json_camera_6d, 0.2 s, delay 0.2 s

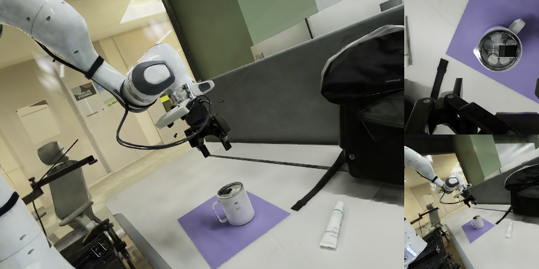R 48 55 730, 50 86 9, -63 29 72, 88. Camera 447, -39 -89 -22
{"arm": {"position": [0.048, 0.055, 0.730], "rotation": [-0.593, 0.421, -0.686, -0.630, 0.288, 0.722], "gripper": 0.088}}

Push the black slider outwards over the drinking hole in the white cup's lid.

{"done": true}
